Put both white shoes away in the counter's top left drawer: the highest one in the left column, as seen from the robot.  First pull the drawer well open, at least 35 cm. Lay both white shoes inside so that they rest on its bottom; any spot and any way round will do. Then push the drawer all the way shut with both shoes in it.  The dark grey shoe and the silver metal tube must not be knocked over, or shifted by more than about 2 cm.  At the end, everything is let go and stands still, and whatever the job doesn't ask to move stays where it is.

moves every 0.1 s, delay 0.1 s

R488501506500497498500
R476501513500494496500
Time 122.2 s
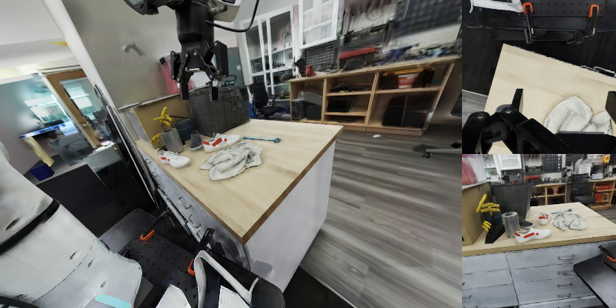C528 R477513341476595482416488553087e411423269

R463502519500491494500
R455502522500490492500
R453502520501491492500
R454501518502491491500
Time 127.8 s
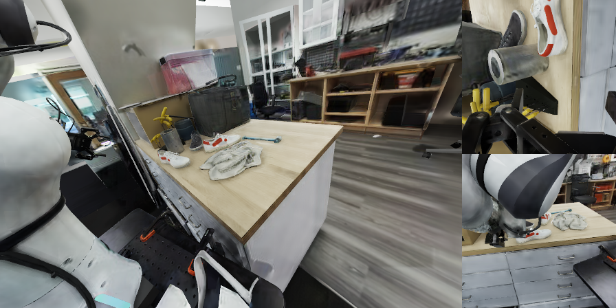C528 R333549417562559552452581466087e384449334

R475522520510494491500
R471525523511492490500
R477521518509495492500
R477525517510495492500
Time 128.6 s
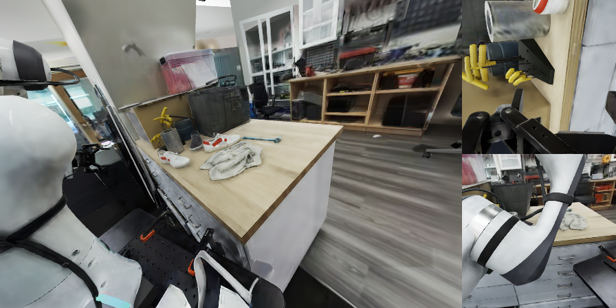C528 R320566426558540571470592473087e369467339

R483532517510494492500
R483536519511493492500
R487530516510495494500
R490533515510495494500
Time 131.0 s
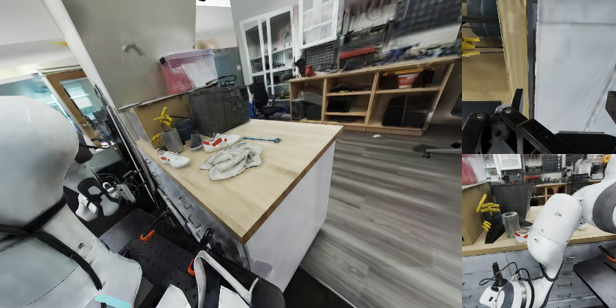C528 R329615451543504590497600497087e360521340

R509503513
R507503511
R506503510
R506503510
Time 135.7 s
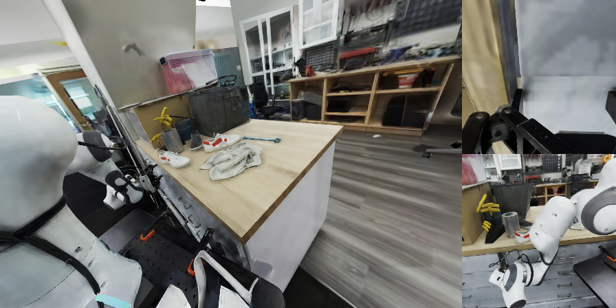C528 R346619468541504591497600497088e369527346

R513501513
R513501512
R513501512
R513501511
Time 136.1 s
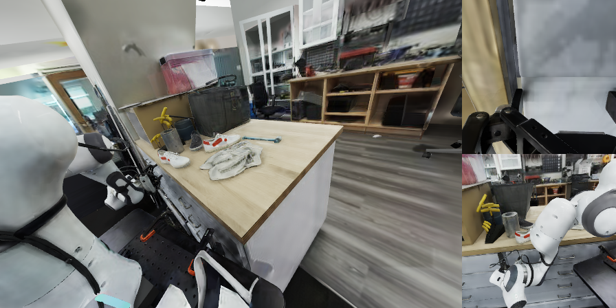C528 R346619469541503591497600498088e369528346

R513501511
R513501511
R513501511
R513501511
R513501511
R515507508499501500500
R516512505498501501500
R517521501496501503500
R518529498495501504500
R516536494493501505500
R515542489492501507500
R510544486491501508500
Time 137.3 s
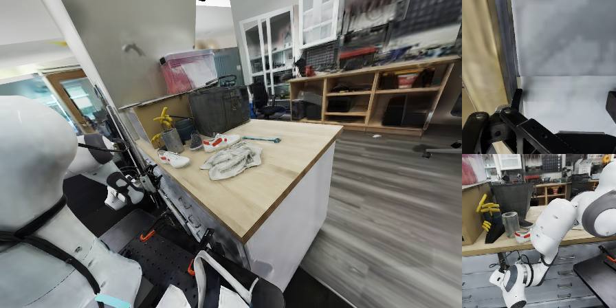C528 R346619469541502591497600499088e369528345

R506546482490501508500
R502547479489501509500
R498548476488501509500
R495549473488501509500
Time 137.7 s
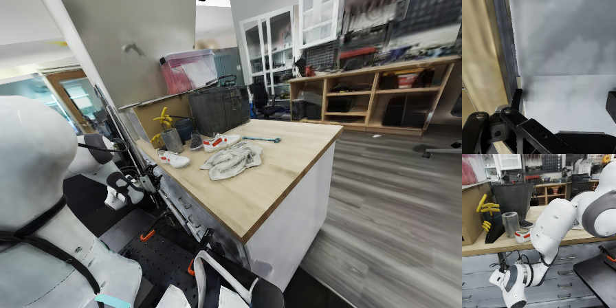C528 R346619469540502591495600500088e369528345

R492549469487501508500
R489549467487501508500
R486549464487501507500
R484549462486501507500
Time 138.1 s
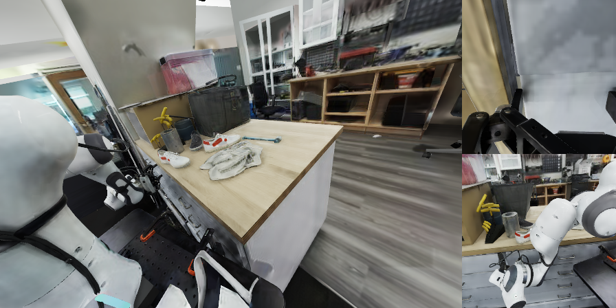C528 R345619469541503591493600500088e369528345

R482549460486500507500
R481549459486500507500
R481549458486500506500
R481549458485499506500
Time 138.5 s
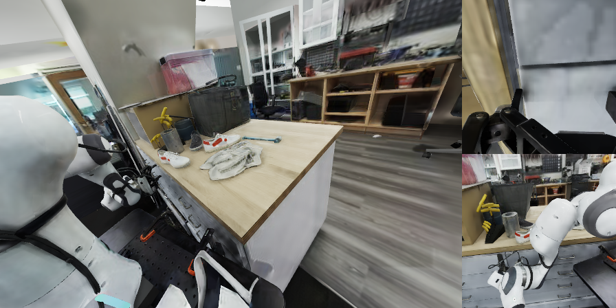C528 R343619466542504591491600500088e368528344

R481549458485499506500
R481549458485499506500
R482549458485499506500
R482549459485499506500
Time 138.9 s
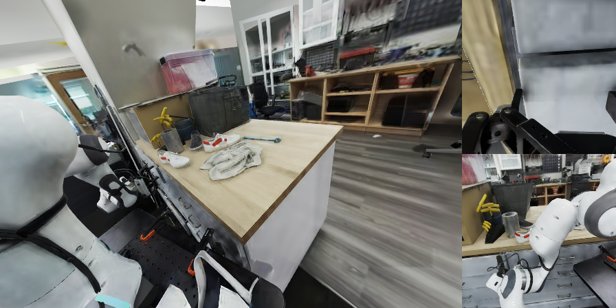C528 R340619464542504591491600500088e366527344

R483549459485499506500
R485549461485499506500
R485549461485499506500
R485549462485499506500
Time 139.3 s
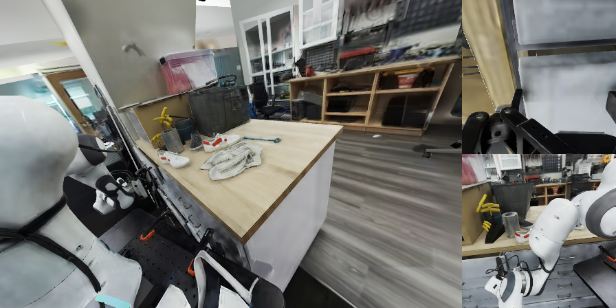C528 R337619461542505591490600499088e365526343

R486549462485499506500
R488549464485499506500
R490549465485498506500
R491549467485498506500
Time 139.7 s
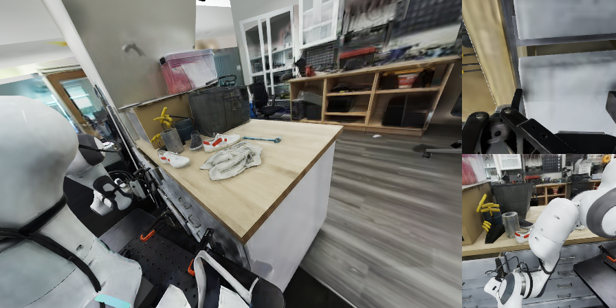C528 R335619460542506591489599498088e364526343

R492549468486499506500
R493549468486499506500
R493549469486499505500
R493549469486499505500
R493549469486499505500
R498537478488499503500
R502524487490499501500
R500511491490499501500
R498497495490499501500
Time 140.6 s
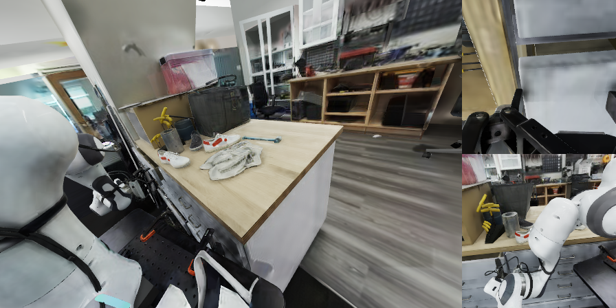C528 R335619460542506591489599498088e364524343

R495493498484499507500
R493489501480500513500
R495487507477501517500
R498486511476503518500
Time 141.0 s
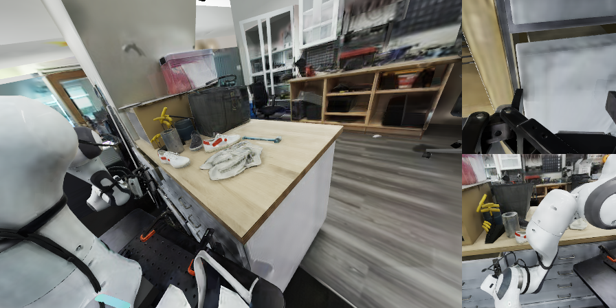C528 R331619462537521590479597486087e366518346

R500489513475503519500
R499492512476502519500
R496499509477501518500
R494505507479500517500
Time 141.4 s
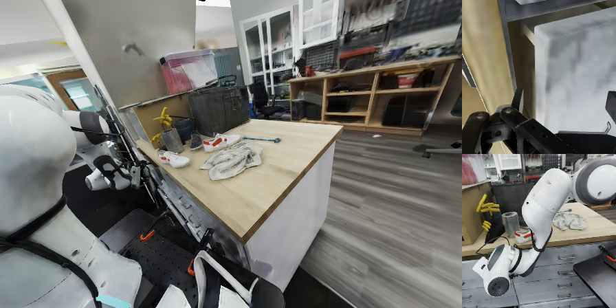C528 R330616470530547583460585466087e373510352

R494513501484500512500
R495519498489501508500
R494522492491501505500
R493524488492501505500
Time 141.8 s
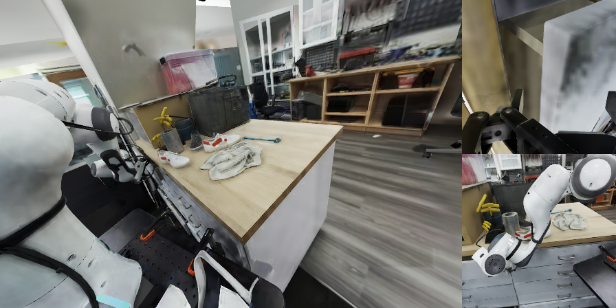C528 R330619472524559577451576457087e378509355

R491518487493501503500
R490510488495501502500
R489505487495501501500
R486505484495501501500
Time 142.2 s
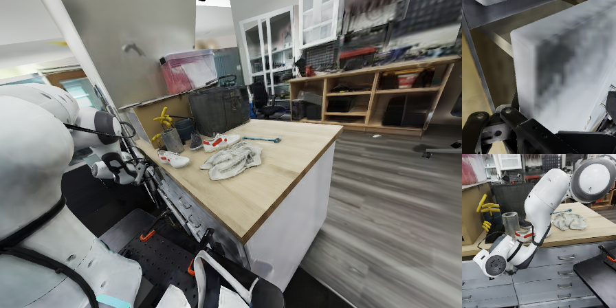C528 R329622470523562576449574455088e379511355

R482505480495500501500
R479506476496500501500
R473506470496500501500
R469506465496500501500
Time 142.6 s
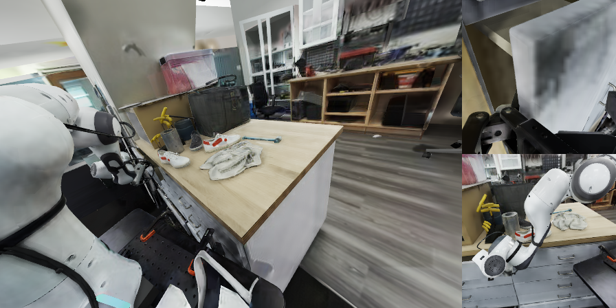C528 R326622469522562575448573455088e378511355

R463506457495500501500
R459507451495500501500
R456507445494500501500
R455507442494500501500
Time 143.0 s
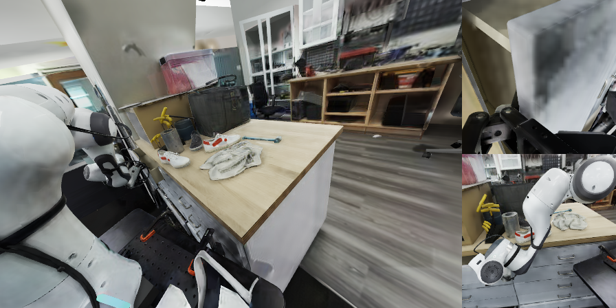C528 R318622463521563575447572455088e374510353

R463507448494500500500
R464507448495500500500
R466507448495501500500
R469507449495502500500
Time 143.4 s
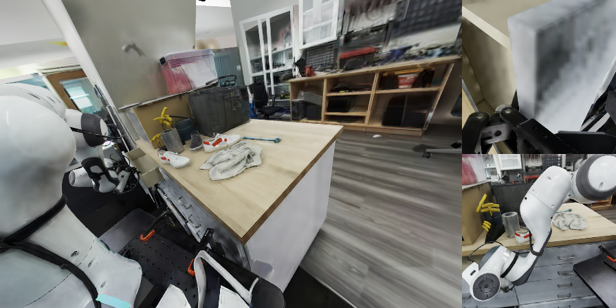C528 R306623453519564575447571453088e369509350

R468507447495502500500
R467507444494501500500
R467508444494501500500
R467508443494501500500
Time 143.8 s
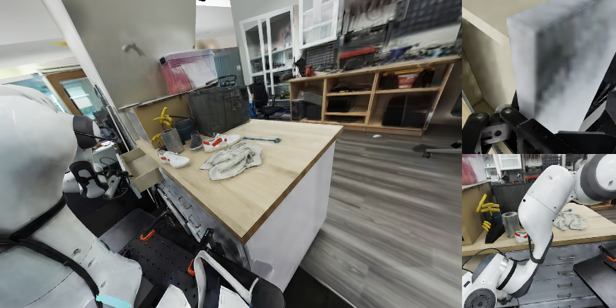C528 R297623445518564574446570452088e365509347

R467508442495502500500
R469508444495502500500
R470509443495503500500
R470509443495503500500
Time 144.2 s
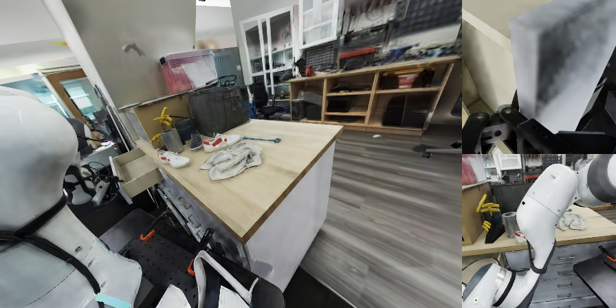C528 R286623435515566574446568451088e360508343

R473509447495503499500
R473510447495503499500
R471510447495503499500
R478510456496504499500
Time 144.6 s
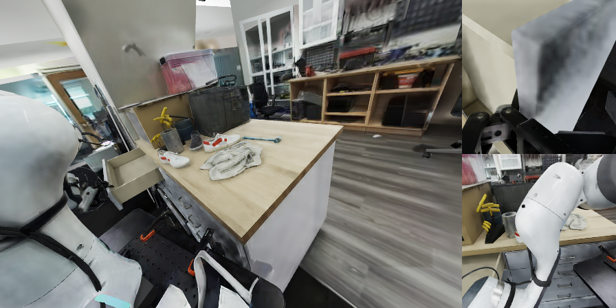C528 R277622424514567573445567449088e356509339

R477510456496504499500
R477511457496504499500
R477511458496504499500
R478511458496503499500
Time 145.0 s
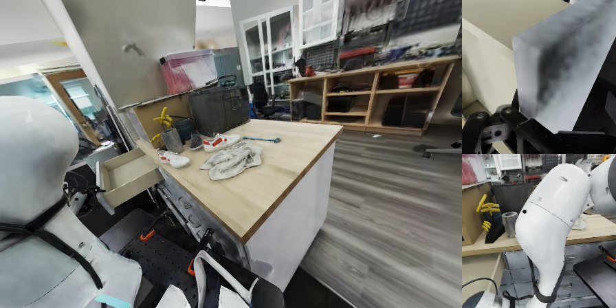C528 R269622417514568573444566449087e352510335

R481511461496503499500
R484511463496503498500
R491500470495503499500
R498489476493504499500
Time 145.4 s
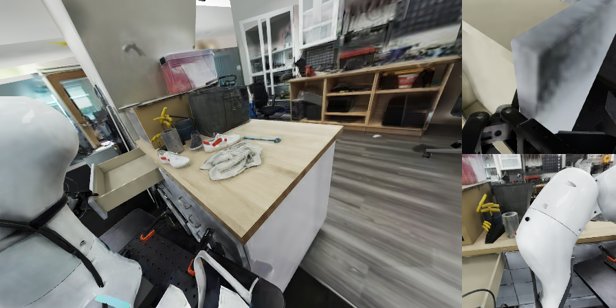C528 R263622410513568572443565449087e350512332

R503472482492504499500e499461502
R506455486491504499500e504445507
R507438489491502499500
R510428491492501500500
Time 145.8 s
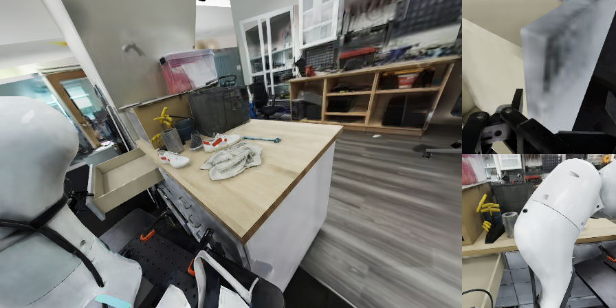C528 R260615409513572568439560448087e350506332

R515446490493500499500
R517467486494500497500
R517487483495499496500
R515499481495499496500
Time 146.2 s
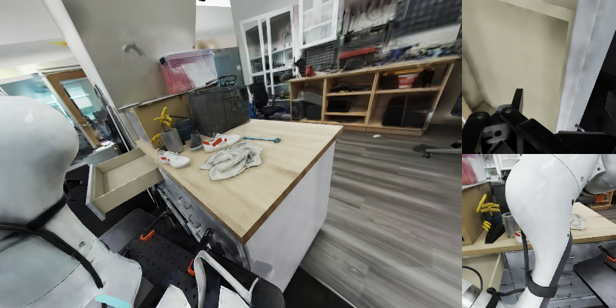C528 R261601410512574566438558447087e352495334

R512501482495499496500
R510499485496500497500
R509496488497500498500
R507497490498499498500
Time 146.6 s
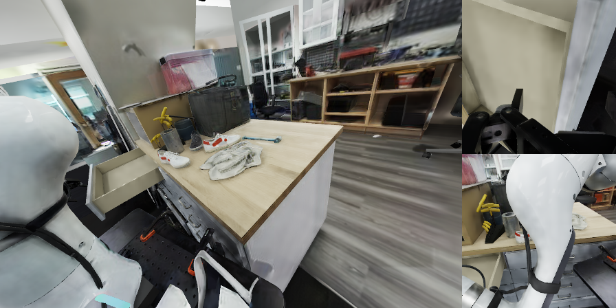C528 R262601408513575565438557446087e352492335

R506500492498499498500
R504503495
R502504497
R500503500
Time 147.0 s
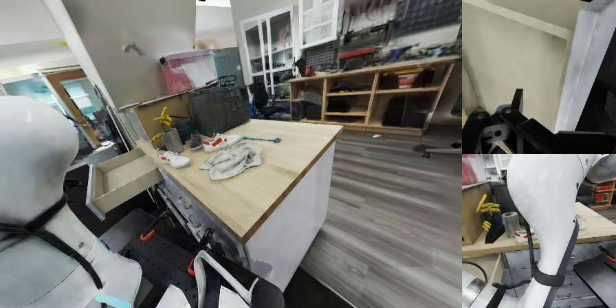C528 R264601406514576563440557444087e353489335

R498502501
R497501502
R497501502
R497501502
R498501502
R498501502
R498501502
R498501502
R498501501
R498502501
